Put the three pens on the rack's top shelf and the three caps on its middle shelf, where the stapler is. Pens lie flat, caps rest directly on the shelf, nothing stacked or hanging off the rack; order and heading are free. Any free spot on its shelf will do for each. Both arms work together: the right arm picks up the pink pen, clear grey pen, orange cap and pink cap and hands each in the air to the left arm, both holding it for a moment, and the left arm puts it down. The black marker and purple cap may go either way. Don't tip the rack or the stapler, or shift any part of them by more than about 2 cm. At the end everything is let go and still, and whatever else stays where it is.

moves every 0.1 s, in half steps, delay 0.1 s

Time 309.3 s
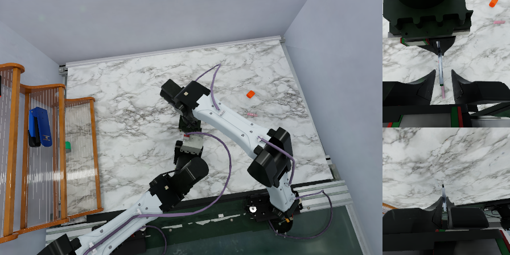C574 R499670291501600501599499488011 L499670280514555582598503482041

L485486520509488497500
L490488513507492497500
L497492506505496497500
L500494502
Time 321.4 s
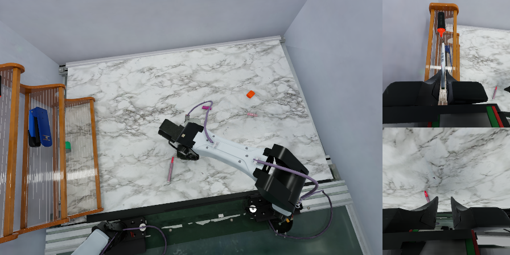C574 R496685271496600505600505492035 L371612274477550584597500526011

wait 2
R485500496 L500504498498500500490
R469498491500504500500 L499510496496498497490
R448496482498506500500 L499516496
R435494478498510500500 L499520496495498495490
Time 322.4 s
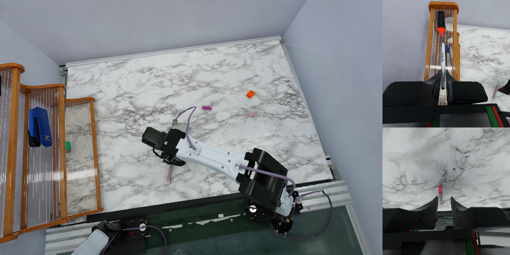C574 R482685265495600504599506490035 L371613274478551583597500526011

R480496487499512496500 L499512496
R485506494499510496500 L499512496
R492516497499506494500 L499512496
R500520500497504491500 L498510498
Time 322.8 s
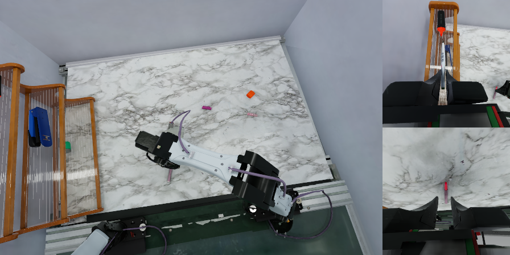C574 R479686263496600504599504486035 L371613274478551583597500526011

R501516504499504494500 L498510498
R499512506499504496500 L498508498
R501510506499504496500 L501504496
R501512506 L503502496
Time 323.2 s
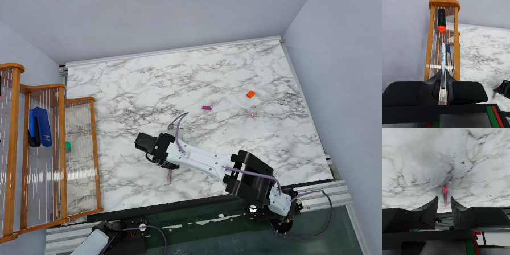C574 R479689262499600502599501486035 L370614274478552583596499526011

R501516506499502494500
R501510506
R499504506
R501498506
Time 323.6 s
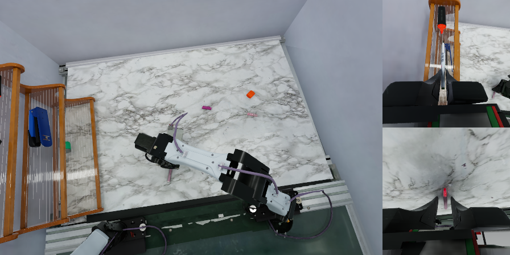C574 R479691262501600502599499486035 L370615274478553582596499527011

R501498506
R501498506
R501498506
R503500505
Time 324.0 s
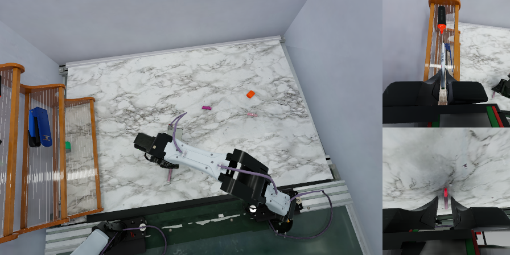C574 R479691263501600502599499486035 L370615274478553582596499527011

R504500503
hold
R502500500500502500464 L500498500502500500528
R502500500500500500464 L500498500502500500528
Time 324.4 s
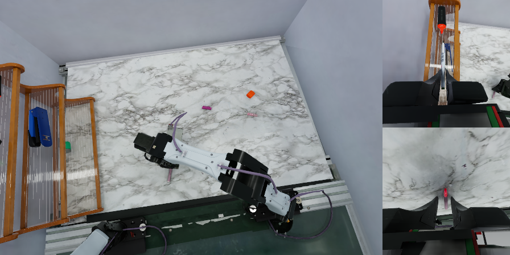C574 R479691263502600502599499485022 L370615274478553582596499527012

R500500500500500500477 L500498500502500500525
R500500498500500500490
R500500498500500500490
R500500500500500502490
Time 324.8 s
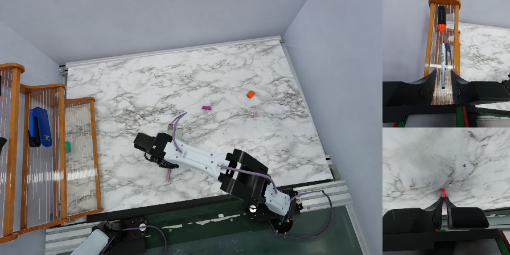C574 R479691263502600502599499485011 L370615274478553582596499527037

hold
R501474504 L502470500505500507500
R503450507 L502442500510500514500
R513426520 L513428508512504516500
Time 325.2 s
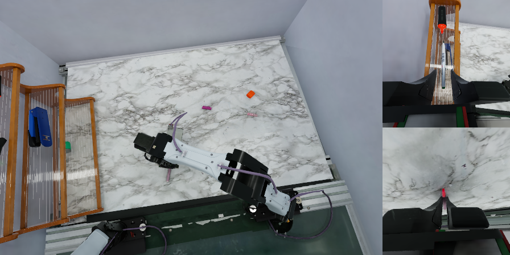C574 R480691262503600502599498485011 L370615274478552582596499527037

R516406539 L522418516515508519500
R522396550 L529418523515510519500
R536404564501496504490 L551434536512518514500
R546414570501494506490 L569444551510526512500
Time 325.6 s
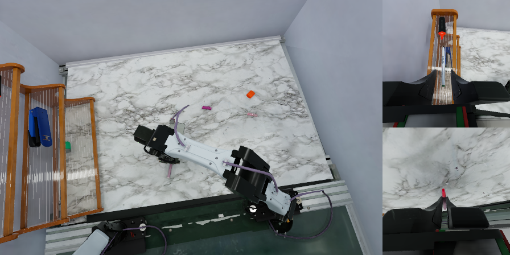C574 R482683269504600501598497483011 L372607275477547585597503525037

R551430575501492504490 L581452561509530509500
R540444555501492504490 L562458544509524507500
R538446555503490507490 L564466541507522507500
R540446553503488507490 L571470539505524505500
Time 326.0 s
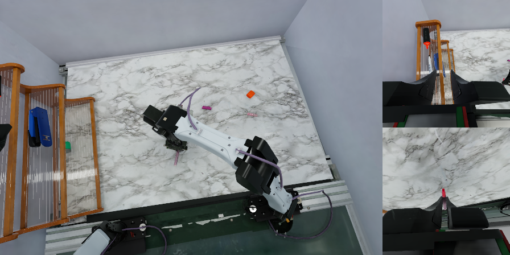C574 R490679280505600500598495482011 L382605282487546588599505512037

R547442562503488509490 L586474546505528505500
R536442552505490509490 L571474538505524505500
R531442547504492511490 L571482523506518503500
R523446536504492511490 L575490512506514503500
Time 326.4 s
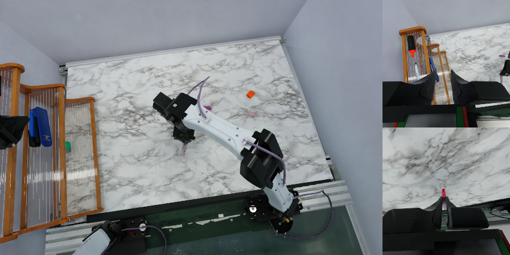C574 R497677288505600499598495483011 L393605288498546589600505500037

R521446532505490509490 L592500510504516503500
R513450522505492509490 L573500510504512501500
R507452517505494509490 L560508503504506501500
R502458511505496509490 L555520497504500499500
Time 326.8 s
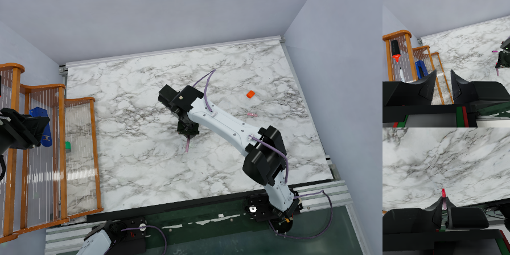C574 R499675291505600499599495486011 L405607288506545589599506491037

R499460506505496509490 L570532491503500496500
R497460506506496511490 L559514495
R497460506506496511490 L553508496508500499500
R497464506505496509490 L551514498506498499500
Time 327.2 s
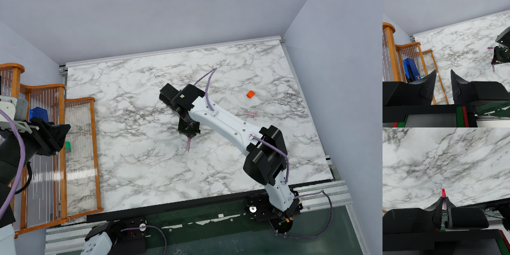C574 R500673291504600500599496487011 L415612285508546588599504489037

R497476504503498507490 L564534492505500497500
R498494502 L553520496
R498506498 L551516498507498497500
R498508498 L554514502507496497500
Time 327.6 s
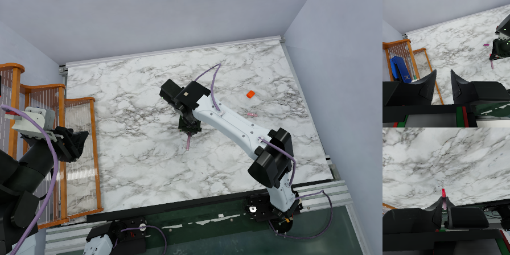C574 R499669292501600503599500488011 L424619282511547588599503486037

R498508498 L571526501505500497500
R498508498 L554516502
R500508500 L546514501505496497500
R500508500 L549516498507494495500
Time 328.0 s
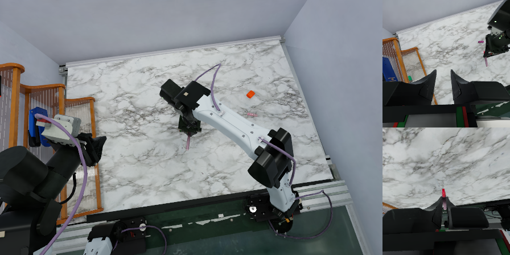C574 R499669292500600502599500488011 L434625280515547587598502482037

R500508500 L564528492507496495500
R500508500 L552516494507496495500
R500508500 L547512499507494495500
R500508500 L550514506507492495500
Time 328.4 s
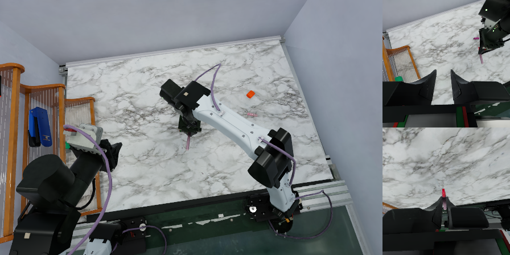C574 R499669292500600502599500488011 L444631277518548586598501479037

R500506500 L567528500505494493500
R500506500 L552518502505496495500
R500506500 L546514503507492493500
R500506500 L550510504509490493500
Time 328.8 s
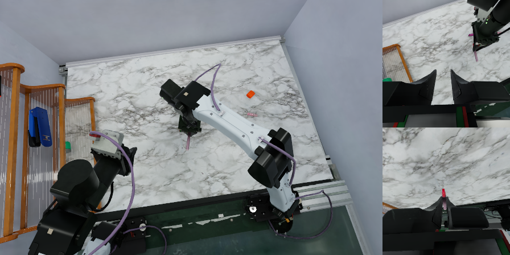C574 R499669292500600502599500488011 L453637275520549585597500477037

R500506500 L569520499509494493500
L557512501507494493500
L550512502507490491500
L552514502507490491500
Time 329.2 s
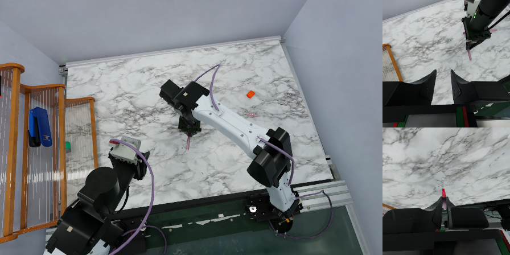C574 R499670292501600502599499488011 L463642272523548584597499475037

L570526493507494491500
L556518495507494493500
L555516500507492491500
L558514507507490491500
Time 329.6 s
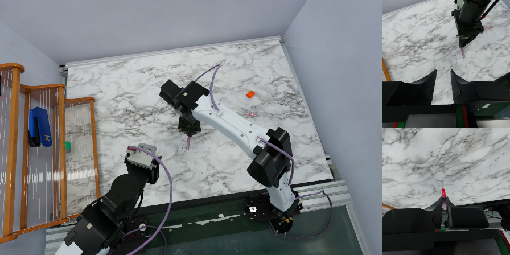C574 R499670292501600502599499488011 L472648269526548584596498472037

L574524506506492491500
L560520503505494493500
L557518499506492491500
L559514495508492487500
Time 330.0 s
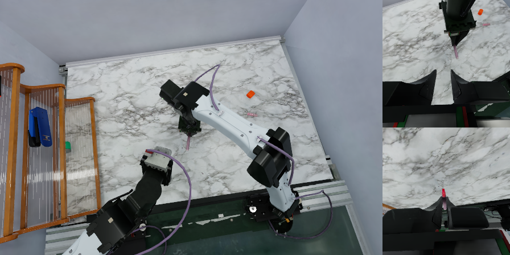C574 R499670292501600502599499488011 L481654268527549583596497471037

L575522489508494487500
L560520491506494491500
L553518500506490491500
L549512508507488491500
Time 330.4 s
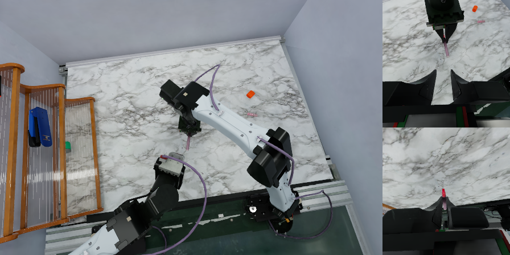C574 R499670292501600502599499488011 L490659265529548583595496469037

L543514535505482495500
L537512559502478500500
L523492558504480499500
L522478568507478495500
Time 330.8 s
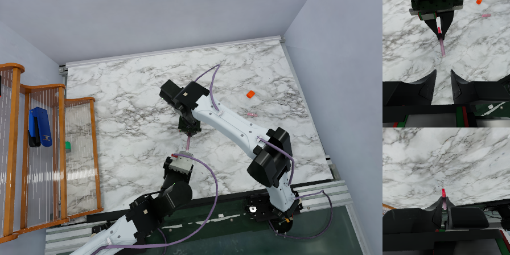C574 R499670292501600502599499488011 L495667268523553582596500473037

L518478564509480495500
L518488564506480499500
L515494557506482499500
L513490549506486499500
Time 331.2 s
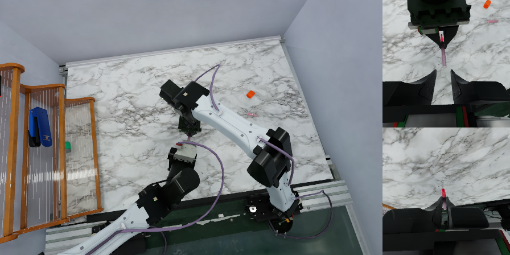C574 R499670292501600502599499488011 L496668275517553583598501479037

L513486545507486497500
L514482541507488497500
L514484539507488497500
L513486534507488497500
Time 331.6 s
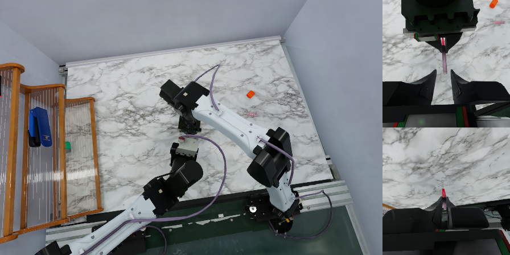C574 R499670292501600502599499488011 L497669279515554583598502481037

L513488534507488497500
L511488534507488497500
L509484532507490497500
L510480528509490495500
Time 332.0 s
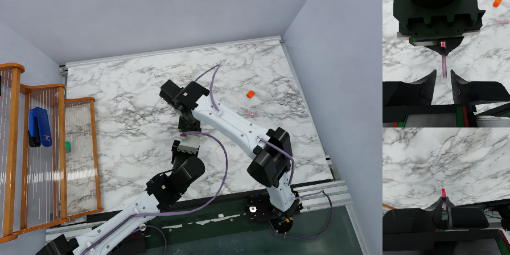C574 R499670292501600502599499488011 L497671281512555582598503483037

L510476524509492495500
L513478520509492495500
L511478520509492495500
L511478520509492495500
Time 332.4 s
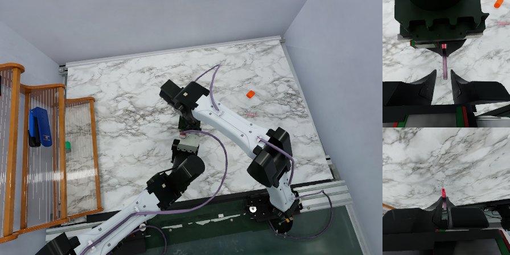C574 R499670292501600502599499488011 L497671281512555583599503484037

L509480518507494495500
L506486511505494497500
L503494505
hold
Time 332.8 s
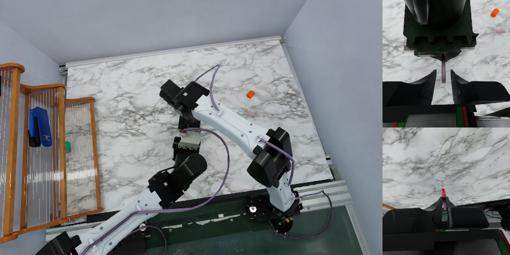C574 R499670292501600502599499488011 L498668284511552585599501487037

L499504496
L501504496
L501504496
L501504496
L501504496
L501504496
L498504498
L498502498
L498502498
L499502496
L498502498
L498502498
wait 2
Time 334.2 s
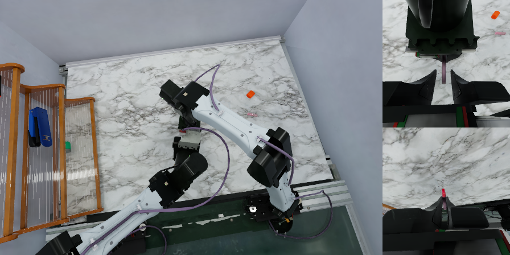C574 R499670292501600502599499488011 L498668284510552585599501488037

hold
hold
hold
L500500500500502500463
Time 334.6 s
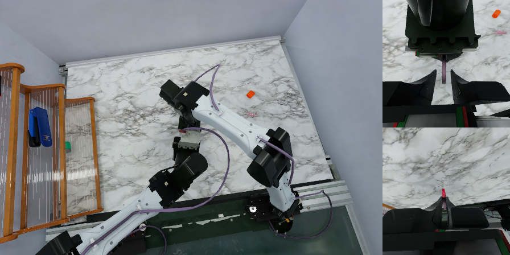C574 R499670292501600502599499488011 L498668284509552585599502488037

L500500500500502500463
L502500500500502500477
L500500498500502500490
L500500498500502500490
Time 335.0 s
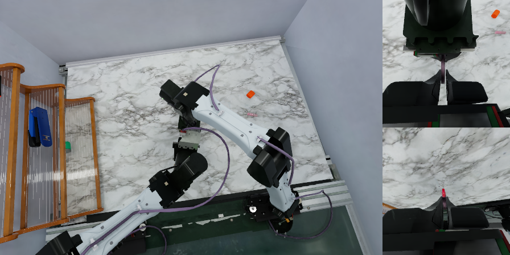C574 R499670292500600502599500487011 L498668284510552585599501488011

L500500500500500500490
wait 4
R502500500500500500528
R502500500500500500528
R502500498500500500525
hold
hold
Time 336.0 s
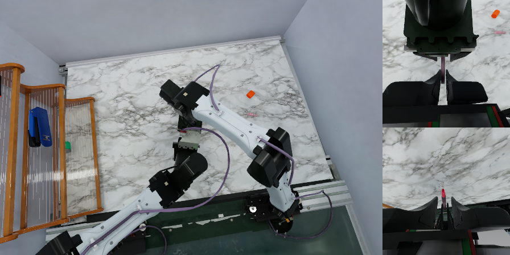C574 R499670292501600502599499487038 L498668284510552585599501488011

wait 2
R503488509501502504500 L499500484
R505476521505506507500 L495500467
R512460540508510511500 L489494444
R517446557512514514500 L482484420
R519444558514516514500 L458464431502494500490
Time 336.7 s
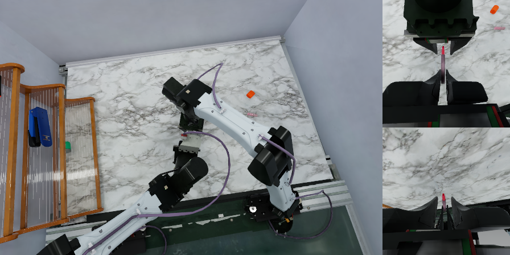C574 R502669296500600503599500483038 L499668277513553584599502484011

R518446551512514514500 L435450449504492501490
R518454537510512512500 L414448466503488505490
R508466524507506509500 L426470478501488506490
R499474516507498507500 L421478488500488510490
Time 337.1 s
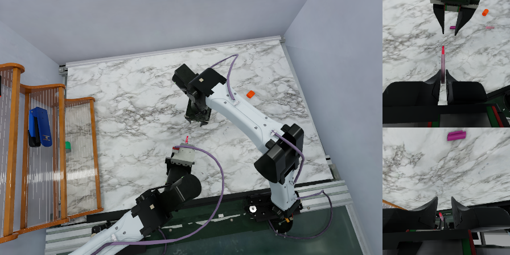C574 R506665303497600507597504476038 L493657270516550585599498483011

R494478509505490507500 L412486492498490512490
R493480509505484507500 L398478492498490514490
R491480509505486507500 L416478491498494510490
R492484511505480507500 L425476490498496510490
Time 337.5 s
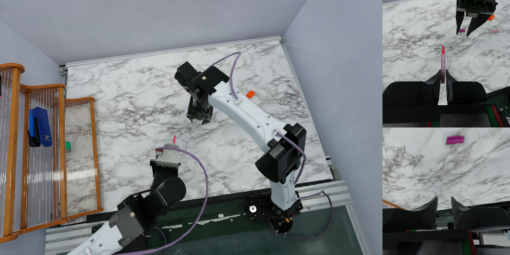C574 R507664303497600507598505481038 L482651270510548587599499488011

R494488513505474507500 L423486488494500513490
R496492515505470509500 L410484490494500515490
R492492515505474509500 L427490490494500513490
R489494517505472509500 L431486489494502511490
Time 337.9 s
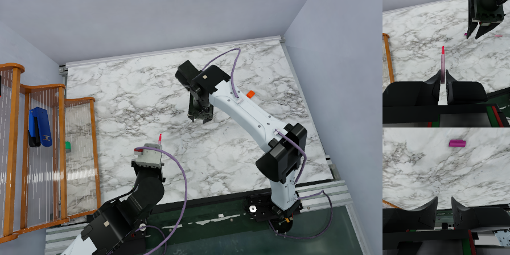C574 R508664304496600508600505492038 L470645269508547588600501491011

R489496517505470509500 L435484490492504511490
R489498519505466509500 L422474492492502511490
R487500518505474509500 L440472493497502508490
R487502520505472509500 L445460489499504506490
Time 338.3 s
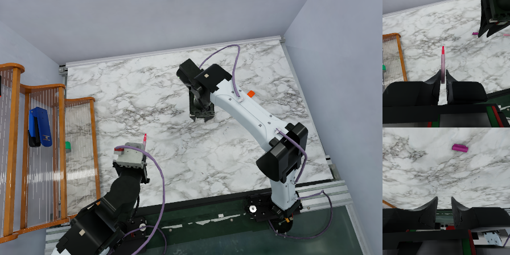C574 R509664305494600508600506506038 L459642268504549587600504493011

R486504522505470509500 L446456485499506506490
R486506524505466509500 L429450485499504506490
R486508522505472509500 L447456488501504504490
R486514524505468509500 L449460490499508504490
